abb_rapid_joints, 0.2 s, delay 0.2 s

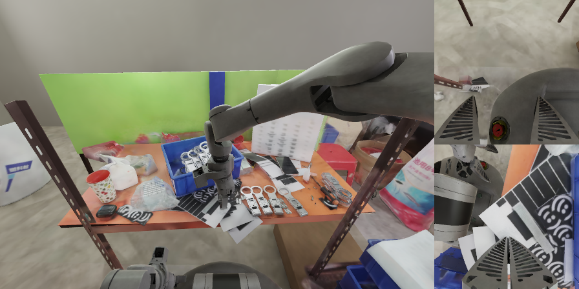R joints 32 -5 -123 -83 48 -47 48, 351 7 30, 3 -4 -100, 96 28 1, 0. L joints 95 -1 1 -114 1 65 0, 215 224 -228, 41 0 -91, 0 -100 0, 119. Base. Camera -121 24 588, 86 1 -50, 0 -100 -1
T_ROB_R: MoveAbsJ [31.6,-5.4,-122.6,-83.4,47.7,-46.8,48.2], vmax, fine, tool0;
T_ROB_R: g_MoveTo 0.3;
T_ROB_L: MoveAbsJ [94.9,-0.7,0.5,-114.4,0.8,65.2,0.2], vmax, fine, tool0;
T_ROB_L: g_MoveTo 118.8;
Set_base [0.0,0.0,0.0];

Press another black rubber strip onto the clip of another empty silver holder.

T_ROB_R: MoveAbsJ [30.8,-4.7,-122.6,-82.8,47.7,-47.0,47.7], vmax, fine, tool0;
T_ROB_R: g_MoveTo 0.0;
